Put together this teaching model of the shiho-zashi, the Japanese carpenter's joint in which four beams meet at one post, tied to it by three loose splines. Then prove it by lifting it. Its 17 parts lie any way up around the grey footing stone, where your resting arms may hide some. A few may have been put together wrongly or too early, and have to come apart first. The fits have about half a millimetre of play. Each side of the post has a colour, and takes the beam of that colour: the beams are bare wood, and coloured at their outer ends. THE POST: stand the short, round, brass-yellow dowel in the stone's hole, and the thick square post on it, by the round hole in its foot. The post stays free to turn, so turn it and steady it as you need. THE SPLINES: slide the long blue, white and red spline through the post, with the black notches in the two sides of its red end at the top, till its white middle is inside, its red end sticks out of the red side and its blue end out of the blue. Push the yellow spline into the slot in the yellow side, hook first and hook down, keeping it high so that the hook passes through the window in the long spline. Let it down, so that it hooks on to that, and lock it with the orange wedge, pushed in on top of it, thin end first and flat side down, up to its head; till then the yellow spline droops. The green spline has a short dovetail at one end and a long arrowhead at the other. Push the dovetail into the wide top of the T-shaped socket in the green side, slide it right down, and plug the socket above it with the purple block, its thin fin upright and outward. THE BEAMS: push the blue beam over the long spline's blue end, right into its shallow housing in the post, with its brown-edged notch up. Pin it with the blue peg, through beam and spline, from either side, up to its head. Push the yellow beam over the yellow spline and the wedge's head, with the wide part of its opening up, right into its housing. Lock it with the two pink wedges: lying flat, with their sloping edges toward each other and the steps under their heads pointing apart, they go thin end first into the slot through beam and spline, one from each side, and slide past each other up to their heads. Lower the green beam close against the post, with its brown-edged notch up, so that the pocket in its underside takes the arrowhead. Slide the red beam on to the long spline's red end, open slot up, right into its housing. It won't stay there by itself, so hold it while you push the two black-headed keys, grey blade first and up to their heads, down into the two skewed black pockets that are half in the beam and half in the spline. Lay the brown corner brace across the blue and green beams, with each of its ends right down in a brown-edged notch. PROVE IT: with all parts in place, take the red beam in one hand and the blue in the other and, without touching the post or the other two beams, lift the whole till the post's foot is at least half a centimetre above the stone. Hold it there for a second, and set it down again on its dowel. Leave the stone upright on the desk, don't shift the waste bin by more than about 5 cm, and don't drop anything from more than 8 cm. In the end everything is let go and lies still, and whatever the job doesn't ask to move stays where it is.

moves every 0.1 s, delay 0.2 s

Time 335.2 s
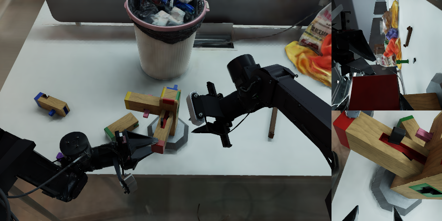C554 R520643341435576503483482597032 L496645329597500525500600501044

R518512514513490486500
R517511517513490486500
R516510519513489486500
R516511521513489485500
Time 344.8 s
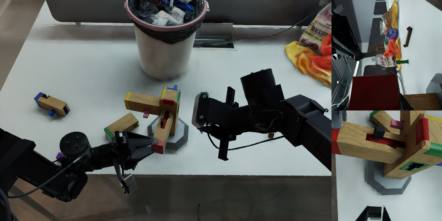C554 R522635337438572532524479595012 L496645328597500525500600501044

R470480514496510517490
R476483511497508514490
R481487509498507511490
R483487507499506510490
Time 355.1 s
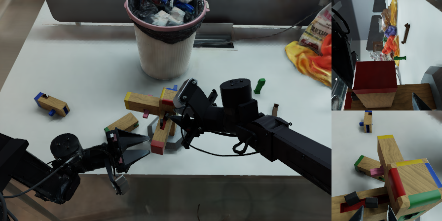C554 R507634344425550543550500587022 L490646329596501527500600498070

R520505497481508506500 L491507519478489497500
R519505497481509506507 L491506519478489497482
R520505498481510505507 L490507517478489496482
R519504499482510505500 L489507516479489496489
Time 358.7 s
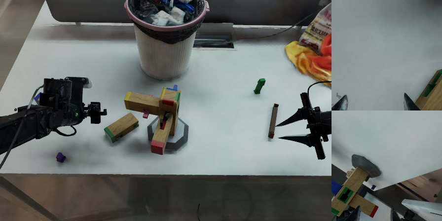C554 R579648341425565517520546413028 L443662367515576563599486493053

R496498499499501503500 L477502510491478498500
R496498499499500503500 L477501510492477499500
R496498499499500503500 L477501509492477499500
R497498499 L476500509492477500500
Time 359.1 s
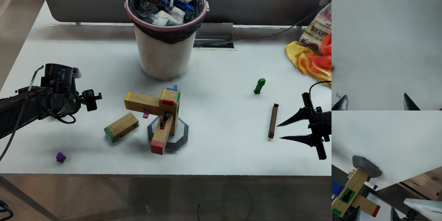C554 R579648341425564517518544412028 L436662372502582557597484520053

R498499499 L475500508492477500500
L475500507493477501500
L475500505494477502500
L475500504495476503500
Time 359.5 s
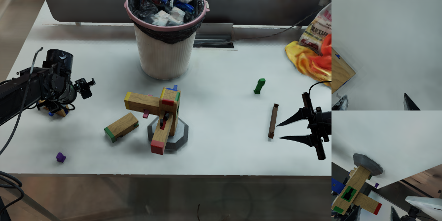C554 R579648341424563517517544412028 L428661377488587548587486547053

L474499503495476503500
L474498501495476504500
L475498498496478504500
L482499496497484504500
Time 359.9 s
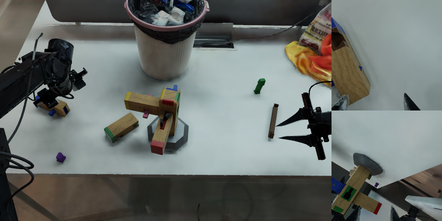C554 R578648340424563517517544412028 L420660381474589538571491570053

L484498496497487504500
L485497497498488504500
L485497496498488504500
L486498495498489504500
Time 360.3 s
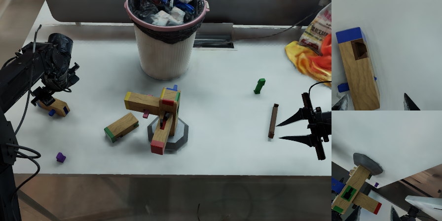C554 R578648340424563516517544412028 L415659381465589530557495582053

L488498495498491504500
L488497495498492505500
L488496495498492505500
L489497495499493504500
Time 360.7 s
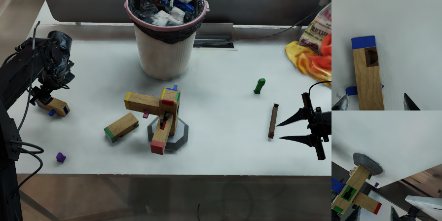C554 R578648340424563516517544412028 L411658381460588525547497588053

L492498495499495503500
L494499497499497503500
L496499498499498503500
L496500498499499503500
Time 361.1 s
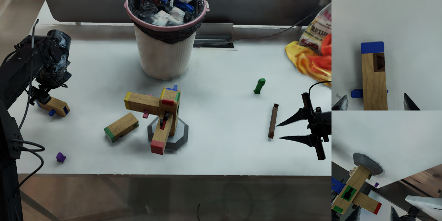C554 R578648340424563516517544412028 L409658380457588522542498591053

L496499497498499503500
L496499497498499503500
L497500498
hold
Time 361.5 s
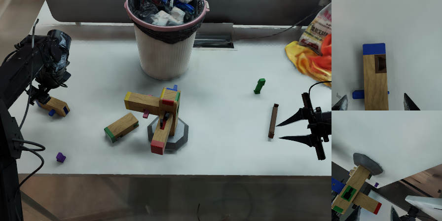C554 R578648340424563516517544412028 L409658380456587521541499591053

hold
hold
hold
hold
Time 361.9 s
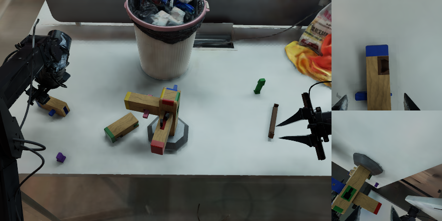C554 R578648340424563516517544412028 L408658380454587520540500591053

hold
L497511502
L493520503
L494519504
L494516504
L495514504
L495516504
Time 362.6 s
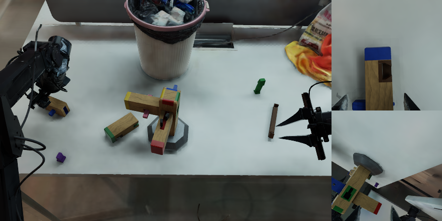C554 R578648340424563516517544412028 L406663380454587519540501592053

L495514503
L497510503
L499508503
L499508503
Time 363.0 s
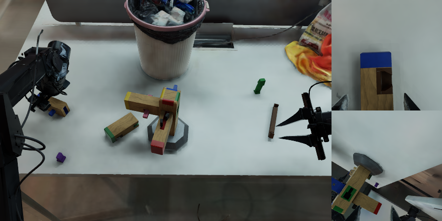C554 R578648340424563516517544412028 L404668381453586519540501592053

L498509502
L498509502
L499508502
L500505501
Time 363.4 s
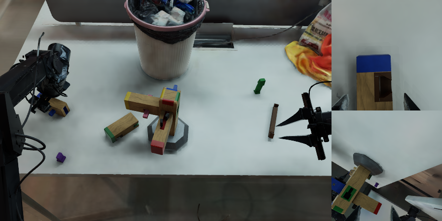C554 R578648340424563516517544412028 L404670382453586520540501592053

L501503501
hold
hold
L501501501501501498465
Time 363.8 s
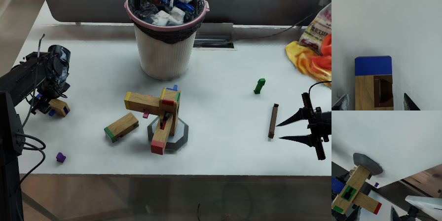C554 R578648340424563516517544412028 L403672382453586520540501592053

L501501501501501498465
L501500501501501499478
L501499501500501499487
L501499500500501499487
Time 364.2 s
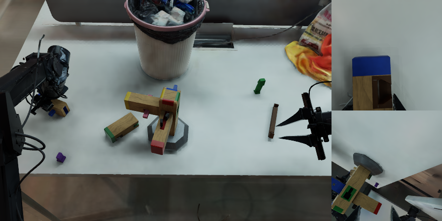C554 R578648340424563516517544412028 L403672382454586520540500592032

L501499500500500499487
hold
hold
hold
